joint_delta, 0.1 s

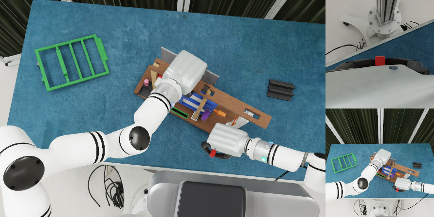R joints 53 -56 -2 -94 -133 48 43, 279 -136 151, -43 18 -89, 39 92 0, 14, tips -9 83 130, -8 121 136, -15 90 84, -33 89 79, -52 94 76. L joints -106 -57 -15 -103 -36 37 63, 449 -49 316, -6 -24 -97, 92 -39 5, 36, tips -7 65 136, -5 122 143, 6 84 87, 23 85 82, 42 91 79. Camera 202 15 1118, 21 2 -98, 10 -99 0

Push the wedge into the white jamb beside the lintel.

R500500500500500500500486t500500500i500500500m500500500r500500500 L470482514525463499518464t500500500i500500500
